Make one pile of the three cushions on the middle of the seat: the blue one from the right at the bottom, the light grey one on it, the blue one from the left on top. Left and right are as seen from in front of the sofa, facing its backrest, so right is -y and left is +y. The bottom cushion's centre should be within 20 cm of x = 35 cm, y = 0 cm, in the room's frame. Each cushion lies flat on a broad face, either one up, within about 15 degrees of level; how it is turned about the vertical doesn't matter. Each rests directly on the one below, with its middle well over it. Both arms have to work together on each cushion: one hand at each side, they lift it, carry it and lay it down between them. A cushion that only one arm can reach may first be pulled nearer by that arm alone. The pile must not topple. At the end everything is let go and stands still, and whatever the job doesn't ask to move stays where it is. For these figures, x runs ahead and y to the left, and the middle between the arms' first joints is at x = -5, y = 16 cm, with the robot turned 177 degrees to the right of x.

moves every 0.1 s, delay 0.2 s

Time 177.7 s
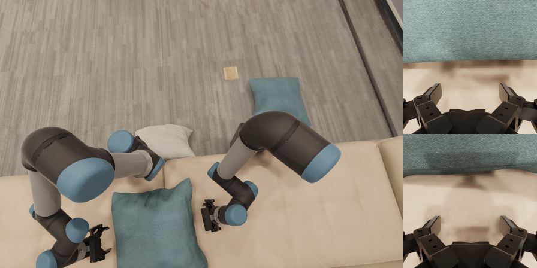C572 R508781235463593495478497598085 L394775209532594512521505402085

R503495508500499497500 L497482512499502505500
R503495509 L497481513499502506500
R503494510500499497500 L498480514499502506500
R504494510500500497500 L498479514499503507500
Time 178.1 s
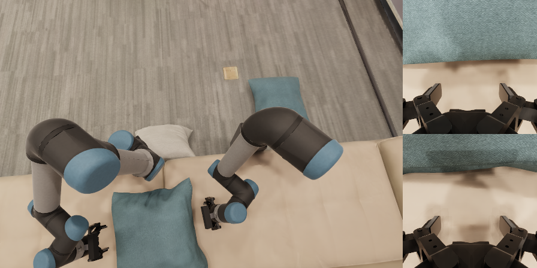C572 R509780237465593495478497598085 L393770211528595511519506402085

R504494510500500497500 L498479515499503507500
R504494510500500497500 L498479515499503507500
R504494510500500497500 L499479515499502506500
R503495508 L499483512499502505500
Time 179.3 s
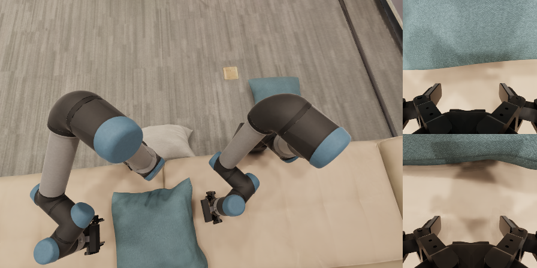C572 R511777243470595495478499597085 L393759219515599508514506401085

R502497505 L504492509499501503500
R502497504 L504493508499501503500
R502497504 L504494508
R501498503 L504495507
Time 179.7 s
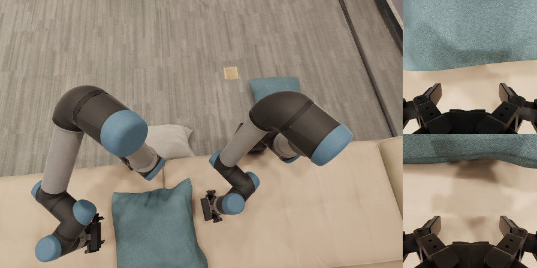C572 R512777245472596495478499597085 L394756221512599507513506401085

R501498503 L503495506500501502500
R501498503 L503496506
R501498502500500499500 L503496506
R501498502 L503496505500501502500
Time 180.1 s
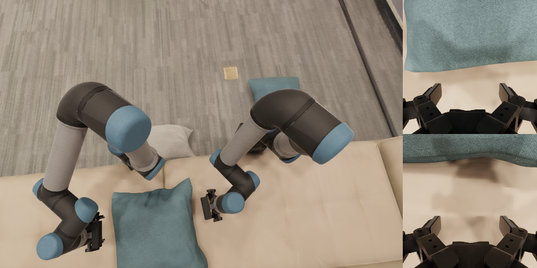C572 R512776246472596495478499598085 L394755222511599507512505401085

R501498502 L503497505
R501499502 L503497505
R501499502 L503497505
R501499502 L502497505
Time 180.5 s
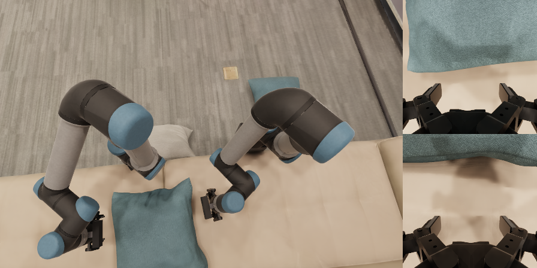C572 R512776246473596495478499598085 L395754223509599507511506401085

R501499501500499499500 L502497505500500501500
R501498501 L502497505
R501498501 L502497505500501502500
R501498502 L503498505
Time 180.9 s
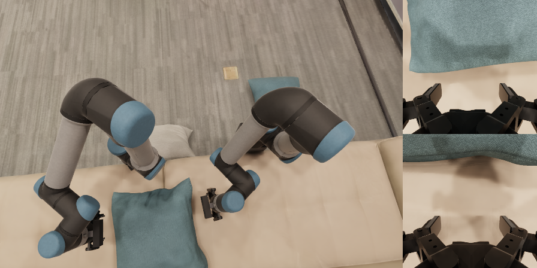C572 R512776247473596495478499598085 L395753224509599507511506401085

R501498502 L503498505
L503498504
L502499503
L502499502
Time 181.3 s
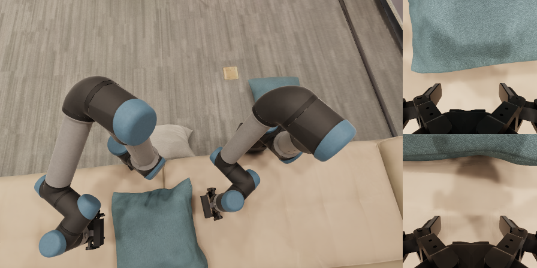C572 R513775247474596495477499597085 L395753224508600506510506401085

L501500502
L501500502
L501500502
L501500502
R500499502500500499500 L504497505499500502500
R501498505500500498500 L506494509499501504500
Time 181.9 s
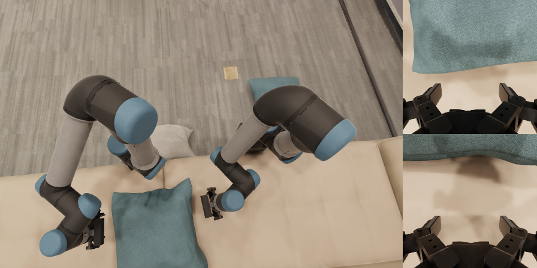C572 R513775247474596495477499597085 L395752225507600506510506401085

R502498508 L509492512499501505500
R503497510500500497500 L510490514499502506500
R503497511500500497500 L511489515498502507500
R503496512500500496500 L511488516498502507500
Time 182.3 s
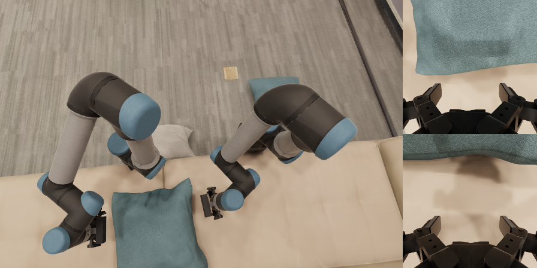C572 R513775249475597494477500597085 L397751227504600506509505401085

R503496512500500496500 L512488517498502507500
R503496512500500496500 L512488517499502507500
R502497509 L509490513499502506500
R502497509 L510491513499502506500
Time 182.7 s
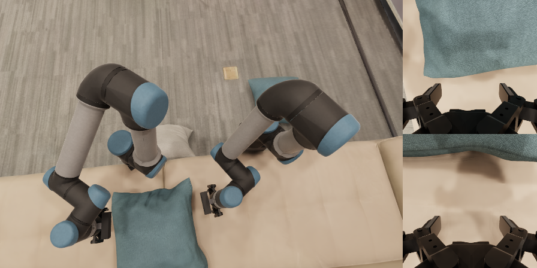C572 R514774251478597494477500597085 L400748231499600504507505400085

R502497509500500498500 L511492514499502506500
R502497510500500497500 L512493515499502506500
R502497510500500497500 L513493516499502506500
R501497511500500497500 L514493517499502506500
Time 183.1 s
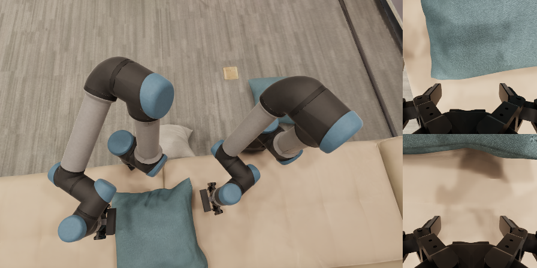C572 R514773254480598494477501597085 L403746234493600504505504400085

R501497511500500497500 L514493517498502506500
R501497511500500497500 L515493517498502507500
R502498511500500497500 L515492517498502507500
R502498509 L512494514499501506500
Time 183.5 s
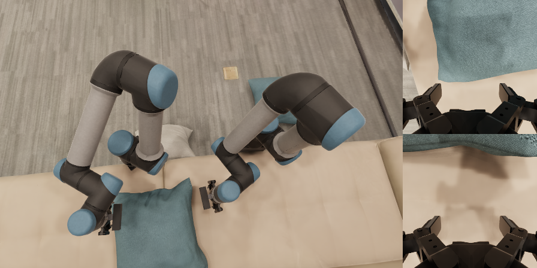C572 R515772256483598494477502597085 L406744239488599503503503400085

R501498509500500497500 L512495514499501505500
R501498509 L512496514499501505500
R501498509500500497500 L513496516498501505500
R501498510 L514496517498501506500
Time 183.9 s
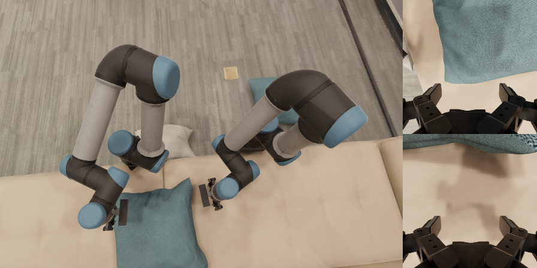C572 R515772258485599494477502597085 L409743242483599502502502400085

R501498510500500497500 L515496517498502506500
R501498510500500497500 L515496518498502506500
R501498511500500497500 L515496518498502506500
R501498511500500497500 L515496518498502506500
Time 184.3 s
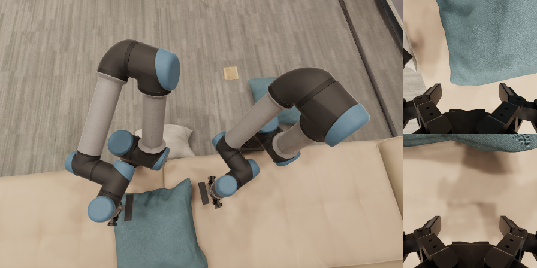C572 R515771261487599494477503597085 L413742246479598501501501400085

R500499509 L512497514498501505500
R500499508500499497500 L512497514498501504500
R500499508 L513498515498501504500
R500499509500499497500 L514498516497501504500
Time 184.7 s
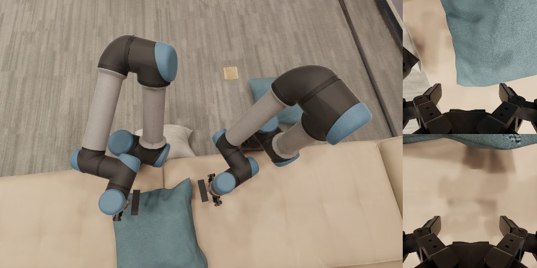C572 R516771263489599494477503597085 L416741250474597500499499400085

R500498510 L514498517497501504500
R500498510500500497500 L515498518497501505500
R500498511500500497500 L515498518497501505500
R500498511500500497500 L515498519497501505500
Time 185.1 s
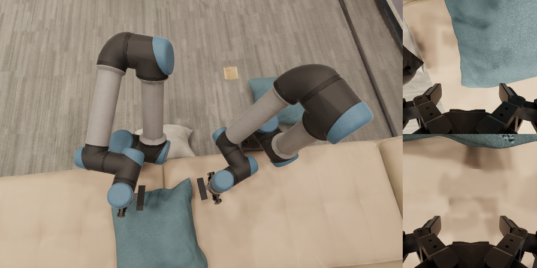C572 R516771265491599494477504597085 L420741254471596498498497400085

R500499511500500497500 L515498519497501505500
R500499508 L512499515498501504500
R500499508500500497500 L511499515497500503500
R500499508 L511500515497500503500
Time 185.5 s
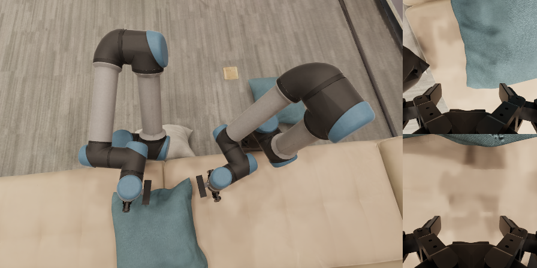C572 R516770268494600494477505597085 L423740259467594496498495400085

R500499509 L512500517497500503500
R500499510500500497500 L513500518497500503500
R500499510 L514500519496500503500
R500499511500499497500 L514500519496500503500
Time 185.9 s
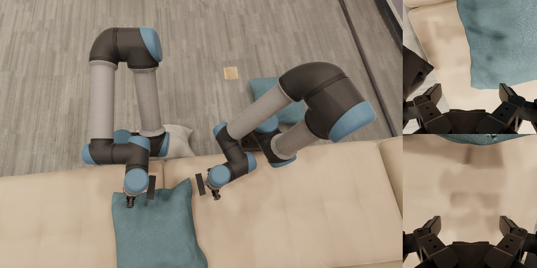C572 R516770270496600494477505597085 L426740262464593494498492400085

R500499511500499497500 L514500519496501503500
R499499511500499497500 L514500520496501504500
R499499508 L511499516497501503500
R499499508 L511500516497500503500
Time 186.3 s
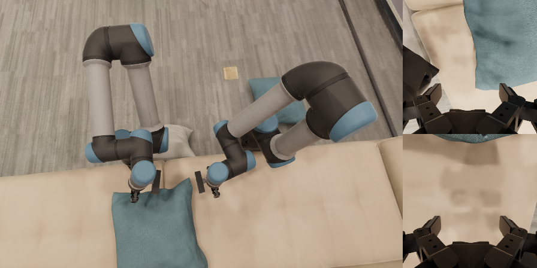C572 R516770272498600494476506597085 L430740267462592491498489401085

R499499509500500498500 L510500517497500502500
R499499510499500497500 L510500518496499502500
R499499510499500497500 L511500519496499502500
R499500511499500497500 L511500520495499502500
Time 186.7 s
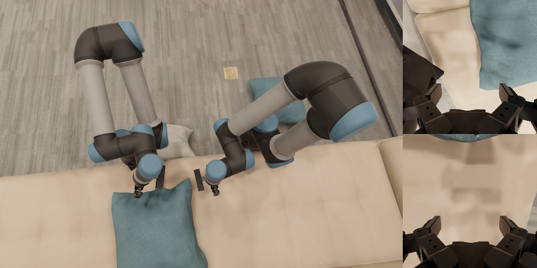C572 R515769274500600494476506597085 L432740271460591489498487401085

R499500511499500497500 L511501521495499502500
R499500511500500497500 L512501521495500502500
R499499510 L511501520496500502500
R499500511500499497500 L510501520496499502500
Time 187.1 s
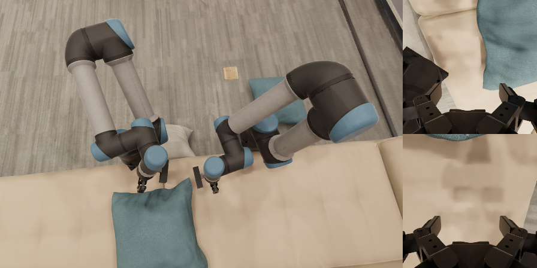C572 R515769277502600493476507597085 L435740275458590485499483401085

R499500511499499497500 L509501521495499502500
R498500511499499497500 L509501521495498501500
R498500511499500497500 L509501522495498501500
R498500512499500497500 L508501522495498501500
